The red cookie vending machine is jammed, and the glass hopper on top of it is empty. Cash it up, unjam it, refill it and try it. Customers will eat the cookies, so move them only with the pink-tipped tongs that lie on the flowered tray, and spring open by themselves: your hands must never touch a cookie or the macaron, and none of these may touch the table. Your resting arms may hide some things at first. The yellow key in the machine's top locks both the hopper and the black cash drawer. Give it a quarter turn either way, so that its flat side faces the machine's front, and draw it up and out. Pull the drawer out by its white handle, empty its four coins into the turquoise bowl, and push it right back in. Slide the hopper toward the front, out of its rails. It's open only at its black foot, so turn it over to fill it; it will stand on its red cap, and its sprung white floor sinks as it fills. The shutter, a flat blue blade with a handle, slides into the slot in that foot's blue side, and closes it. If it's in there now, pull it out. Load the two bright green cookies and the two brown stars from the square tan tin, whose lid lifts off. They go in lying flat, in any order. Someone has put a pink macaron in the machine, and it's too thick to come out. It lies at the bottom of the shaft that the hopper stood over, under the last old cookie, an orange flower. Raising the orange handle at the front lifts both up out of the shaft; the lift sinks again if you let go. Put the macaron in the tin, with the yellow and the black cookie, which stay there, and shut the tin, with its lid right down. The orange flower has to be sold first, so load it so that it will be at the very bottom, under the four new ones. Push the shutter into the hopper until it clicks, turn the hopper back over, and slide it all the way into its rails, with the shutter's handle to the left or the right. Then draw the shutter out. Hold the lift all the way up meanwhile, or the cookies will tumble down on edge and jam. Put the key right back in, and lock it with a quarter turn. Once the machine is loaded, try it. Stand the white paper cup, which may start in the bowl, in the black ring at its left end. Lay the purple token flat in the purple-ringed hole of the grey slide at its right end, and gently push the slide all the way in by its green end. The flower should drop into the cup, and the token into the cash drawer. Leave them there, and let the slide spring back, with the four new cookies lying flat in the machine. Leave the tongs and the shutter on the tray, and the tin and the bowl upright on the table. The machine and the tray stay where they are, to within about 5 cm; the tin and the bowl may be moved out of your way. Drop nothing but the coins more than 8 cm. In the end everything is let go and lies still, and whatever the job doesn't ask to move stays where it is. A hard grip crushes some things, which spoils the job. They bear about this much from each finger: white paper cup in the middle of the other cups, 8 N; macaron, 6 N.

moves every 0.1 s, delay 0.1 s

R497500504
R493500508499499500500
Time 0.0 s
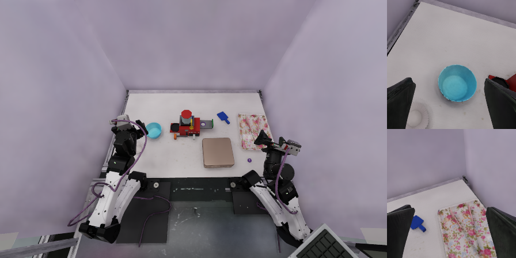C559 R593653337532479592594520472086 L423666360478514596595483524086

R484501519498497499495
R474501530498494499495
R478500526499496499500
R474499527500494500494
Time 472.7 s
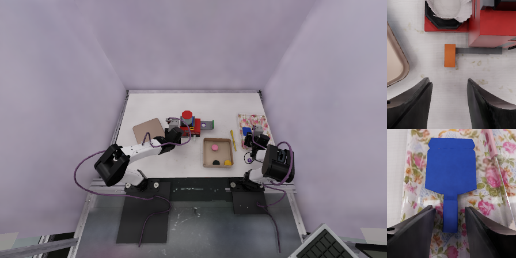C559 R598734371505550587600501494035 L471716368499563578600500500045

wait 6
R499495498
R499489496498500501500
R498482495
R499475496497500501500
R499473499495500501500
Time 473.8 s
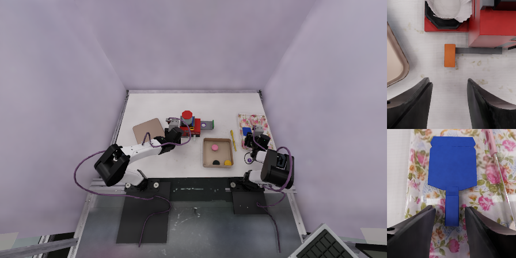C559 R597731369504550586600502494035 L471716368499563578600500500045

R498473501492500501500
R496477501489500501500
R492481498487499501500
R489484498484499501500
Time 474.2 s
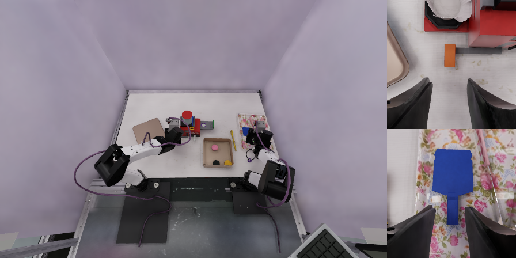C559 R597722370504555583600502494035 L471716368499563578600500500045

R488485497482499500500
R486484499480499500500
R485487498479499500500
R483494497475499500500
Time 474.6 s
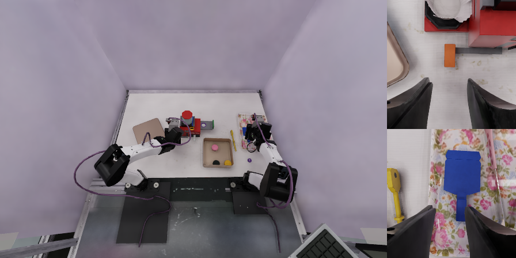C559 R592716372501566575600501497035 L471716368499563578600500500045

R481499495472499499500
R480500496471499499500
R480499495470499499500
R480499495470499499500
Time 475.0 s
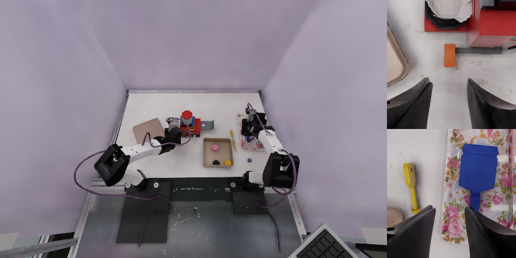C559 R585715374499582557600500501035 L471716368499563578600500500045

R479498494470499499500
R478501494471498499500
R478503493471498499500
R482507493474498498500
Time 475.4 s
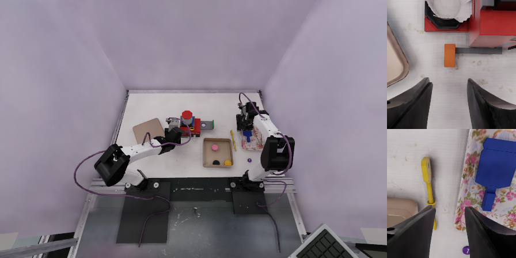C559 R578715376497594534600501505035 L471716368499563578600500500045

R485508493477499498500
R489508492481499498500
R492505493485499499500
R495501494489500499500
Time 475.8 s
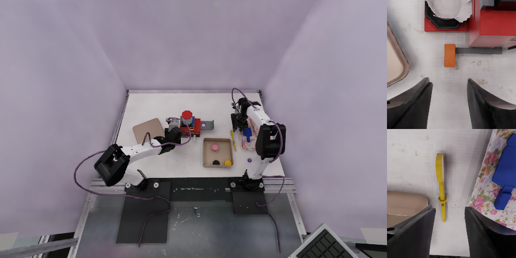C559 R574718377497599516600502507035 L471716368499563578600501500045

R496499496492500499500
R495499498494499499500
R494501500494499499500
R494503501494499499500
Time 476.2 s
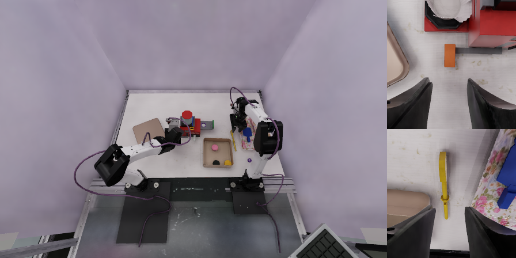C559 R573719377498599511600502507035 L471716368499563578600501500045

R495502501494499499500
R497500500495499499500
R498497499497500499500
R498496498
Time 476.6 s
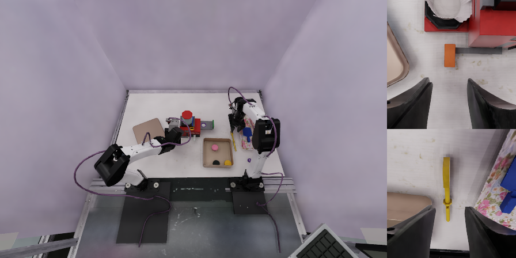C559 R572721378498600508600502507035 L471716368499563578600501500045

R498496497
R499496497
R499496497
R499496498
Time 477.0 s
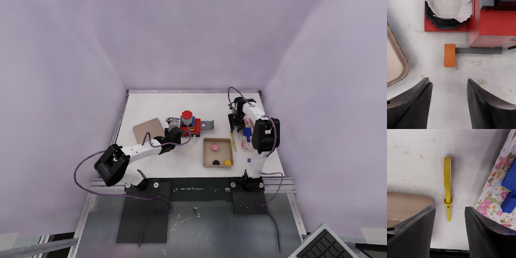C559 R572721377498600508600502507035 L471716368499563578600501500045

R500497499
hold
hold
hold
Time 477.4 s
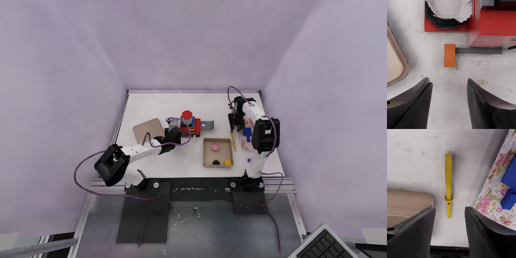C559 R571720377498600507600501507035 L471716368499563578600501500045

hold
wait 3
R499504504
R498508507500499501500
R497515511
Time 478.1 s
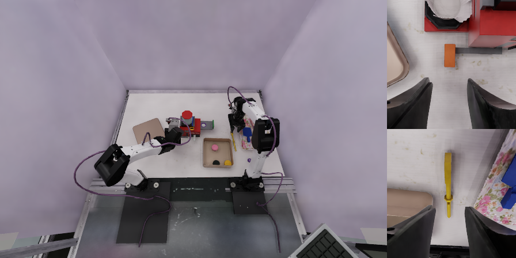C559 R572721377499600506600501507035 L471716368499563578600501500045

R496519513
R496520513
R496518512503499501500
R496517510503499501500
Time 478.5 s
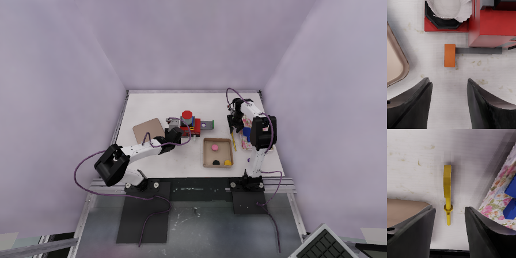C559 R571726379499600503600501507035 L471716368499563578600501500045

R497518507503499501500
R497521504
R498523501
R498521499
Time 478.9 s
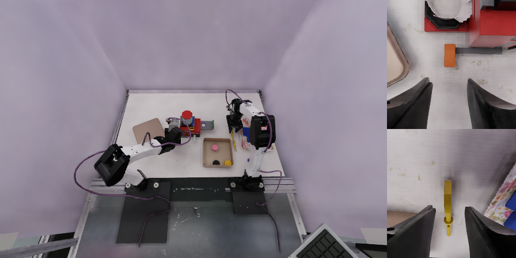C559 R571730380499600505600501508035 L471716368499563578600501500045

R498518499500499501500
R498513499
R498509499
R498507498500499500488
